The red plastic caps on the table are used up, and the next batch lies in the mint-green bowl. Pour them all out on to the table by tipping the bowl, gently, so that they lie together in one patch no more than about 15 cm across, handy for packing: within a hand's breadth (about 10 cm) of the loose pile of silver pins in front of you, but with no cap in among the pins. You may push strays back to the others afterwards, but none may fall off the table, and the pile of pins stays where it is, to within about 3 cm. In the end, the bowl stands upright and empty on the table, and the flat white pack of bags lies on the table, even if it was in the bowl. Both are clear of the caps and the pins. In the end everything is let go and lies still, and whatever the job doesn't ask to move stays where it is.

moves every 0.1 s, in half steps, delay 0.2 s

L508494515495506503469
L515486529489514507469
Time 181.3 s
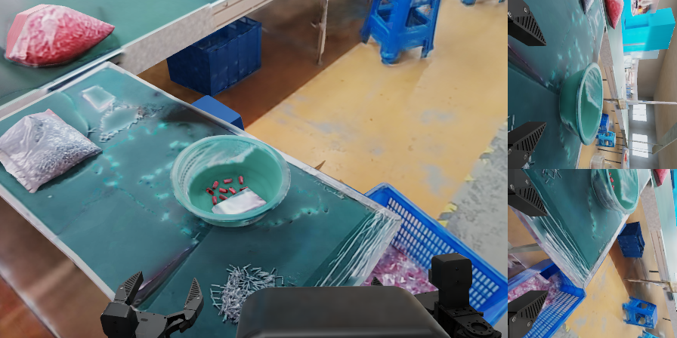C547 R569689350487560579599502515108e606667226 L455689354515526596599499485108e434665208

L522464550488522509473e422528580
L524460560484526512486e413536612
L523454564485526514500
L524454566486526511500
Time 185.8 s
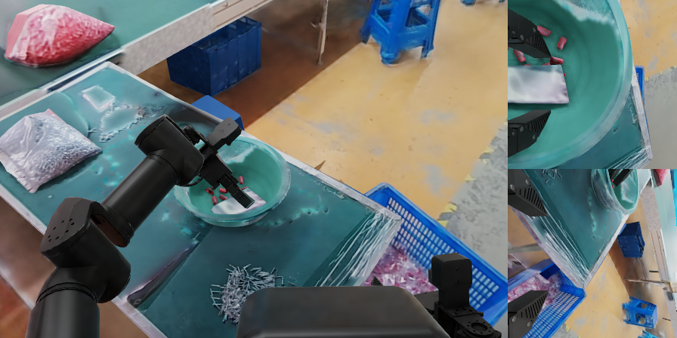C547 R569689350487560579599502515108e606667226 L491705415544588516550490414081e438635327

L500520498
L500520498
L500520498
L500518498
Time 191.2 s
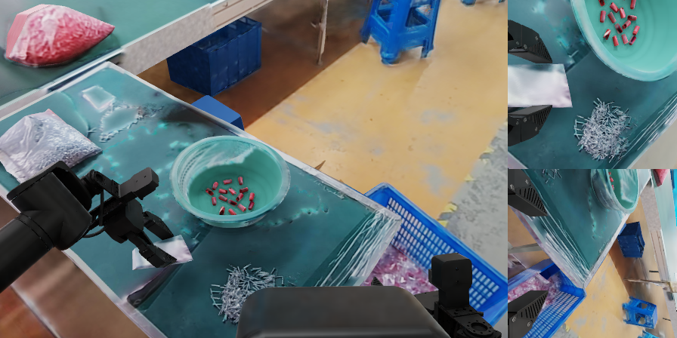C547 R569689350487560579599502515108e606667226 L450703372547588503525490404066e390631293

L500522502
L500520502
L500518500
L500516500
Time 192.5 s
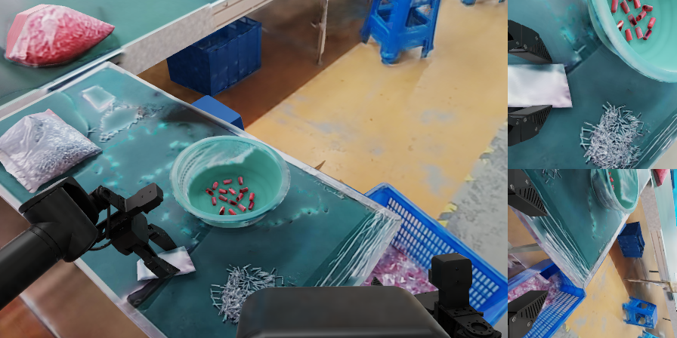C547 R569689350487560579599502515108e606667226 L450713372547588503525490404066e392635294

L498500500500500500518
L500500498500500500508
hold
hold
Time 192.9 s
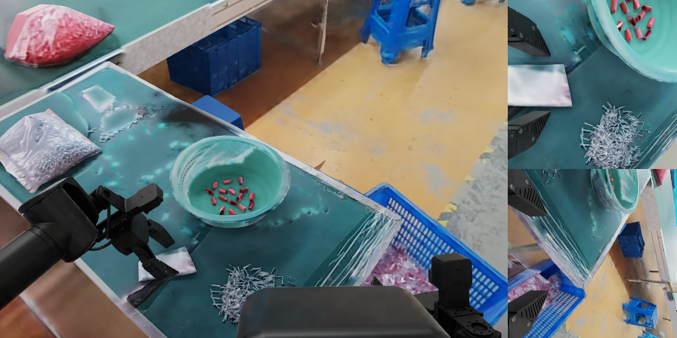C547 R569689350487560579599502515108e606667226 L450713372547588503524491403085e392635294

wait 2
L500482500
L498466500
L497442505
L499428506504502499500
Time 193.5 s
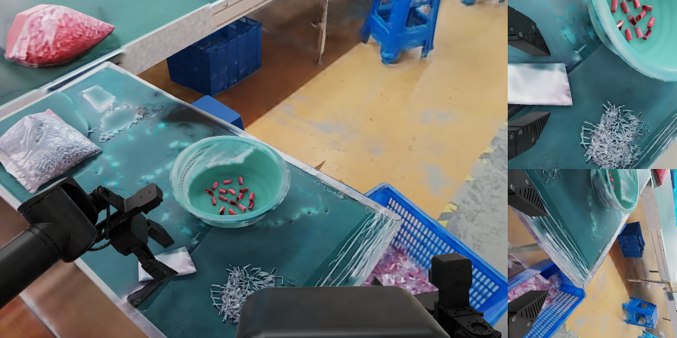C547 R569689350487560579599502515108e606667226 L450712372547588503525490404086e391634294

L505422511508504500500
L509426512508504500500
L520430514513506501500
L526432516517508502500
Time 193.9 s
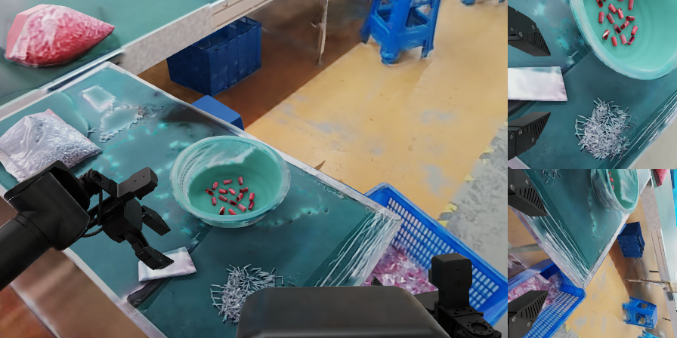C547 R569689350487560579599502515108e606667226 L450699372547588505523493403086e390630293

L538438522521510503500
L543446527526512504500
L555456526528514504500
L557466526528514504500
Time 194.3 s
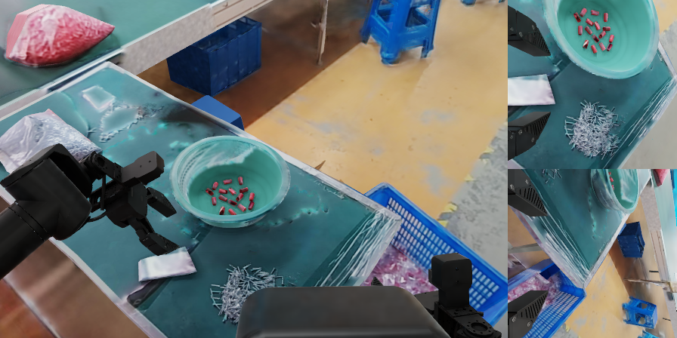C547 R569689350487560579599502515108e606667226 L455687376545588513518505402086e389627293

L539480516517510502500
L534490515517508502500e508516506
L535498519519508504500e510520506
L542502511515510501500
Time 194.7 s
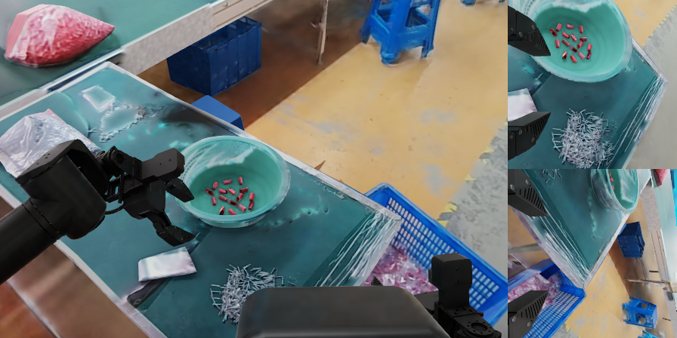C547 R569689350487560579599502515108e606667226 L464682380544587523510521403086e390628295

L527500510513506501500
L520504508511504502500
L519510504507506503500
L517510502504504501500
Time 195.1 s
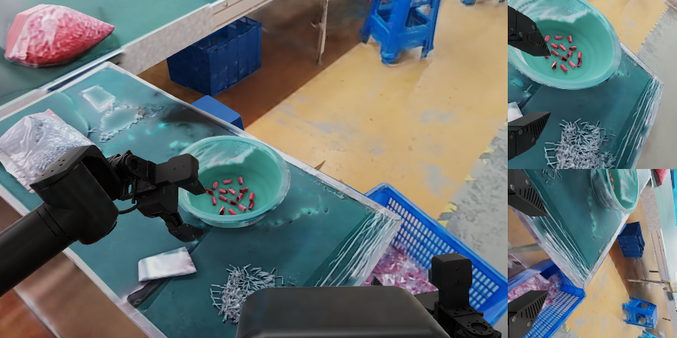C547 R569689350487560579599502515108e606667226 L470681383544584531505532405086e392630297

L513508505506502501500
L512508506506504501500
L515510503504504501500
L511508504504502501500
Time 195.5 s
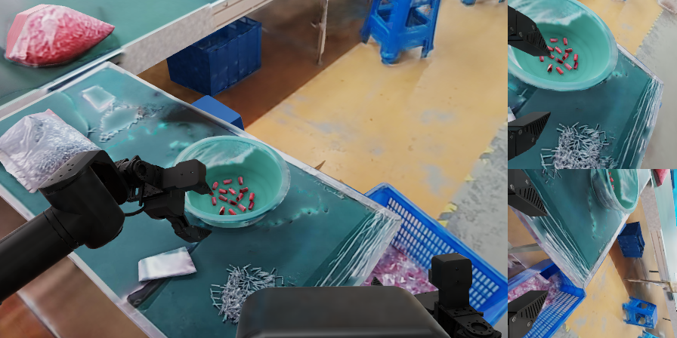C547 R569689350487560579599502515108e606667226 L473683384544583534502537407086e393632297

L507504503
L504502499
hold
hold
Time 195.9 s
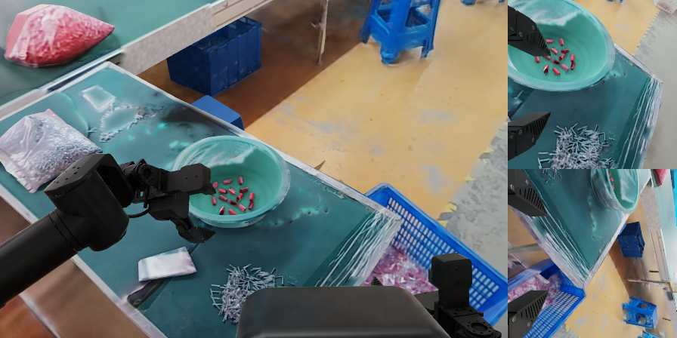C547 R569689350487560579599502515108e606667226 L475684385545582535501539408086e393632298

hold
L510516506500500500460
L517530510500500500460
L521540512500500500467
L517538512500500500485
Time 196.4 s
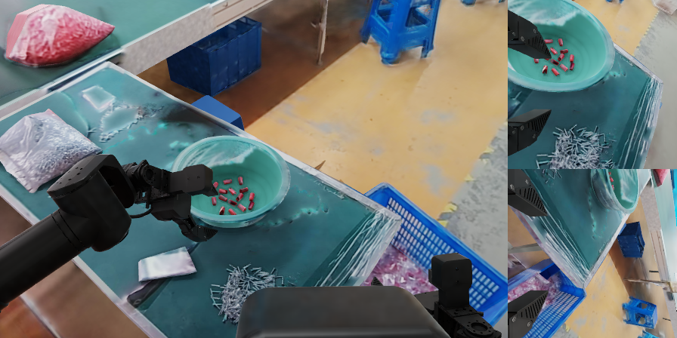C547 R569689350487560579599502515108e606667226 L476686386545582535501539408070e394633298

L517534510498500500495
L512526509
L510522508
L506518507
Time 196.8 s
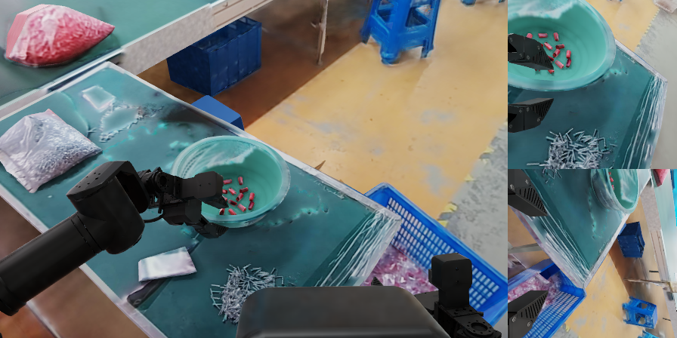C547 R569689350487560579599502515108e606667226 L480693388545582535500539408046e397637301

L507516504
L507514504
L507514504
L505514505
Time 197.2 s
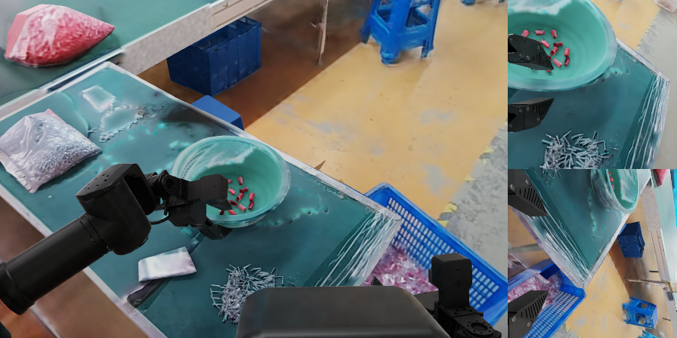C547 R569689350487560579599502515108e606667226 L482696389544582535500539408045e399638302

L505512505
L501508504
hold
hold
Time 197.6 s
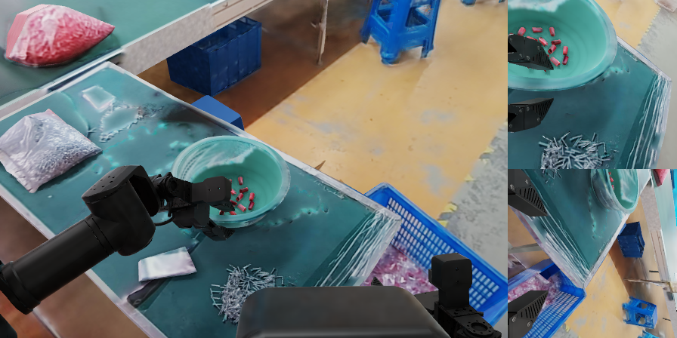C547 R569689350487560579599502515108e606667226 L483698390545582535500539408045e400639303

hold
L500500500500500500460
L500500500500500500460
L500500500500500500465
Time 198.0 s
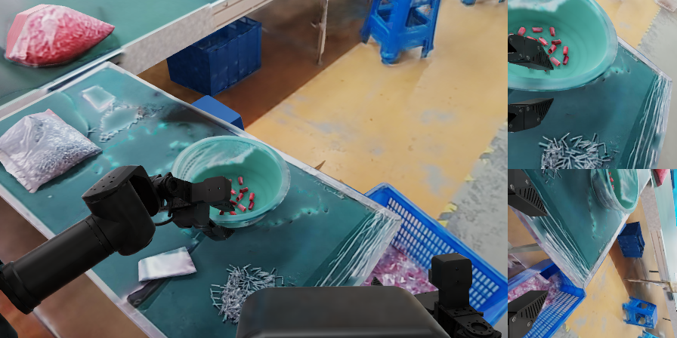C547 R569689350487560579599502515108e606667226 L483698390544582535500539408041e401639303

L500500500500500500484
L500502498500500500494
L500502498500500500494
L500502498500500500494
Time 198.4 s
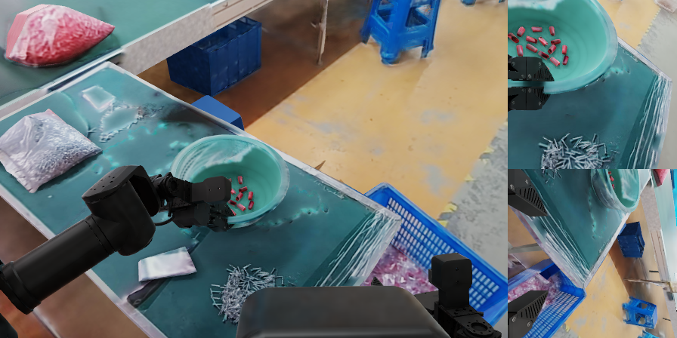C547 R569689350487560579599502515108e606667226 L483698390544582535500539408007e401639303

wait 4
L501484498498500499494
L503466497
L514444491494496491494
L522428491492494483494
L529426485489492478494
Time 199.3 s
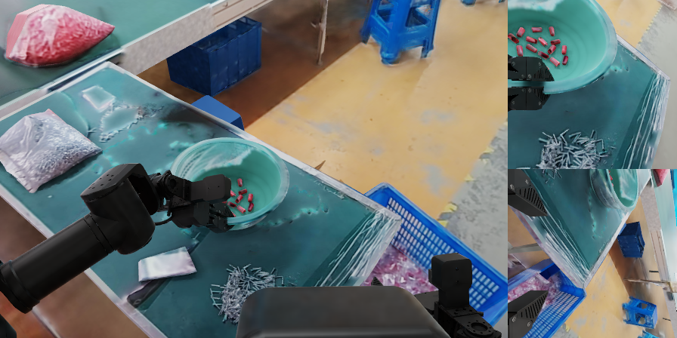C547 R569689350487560579599502515108e606667226 L483696388545583533502536407007e400639303

L533432482486490476494
L536438477485490473494
L538442477483488471494
L537446475483488471494
